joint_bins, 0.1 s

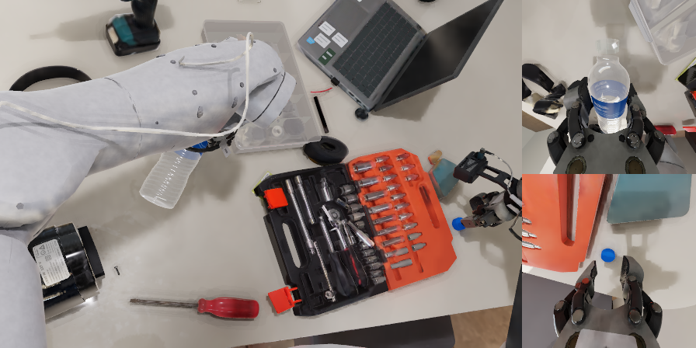R joints -48 -7 44 -75 -17 -41 71, 336 -596 44, 2 0 -100, 55 -83 1, 43. L joints -5 -85 14 -66 -6 32 -67, 484 -1 68, 16 3 -99, -48 -87 -11, 60. Camera 148 204 797, 32 -38 -87, -11 -92 37

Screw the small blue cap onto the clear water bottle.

128 128 128 128 128 128 128 93 128 128 128 128 128 128 128 41
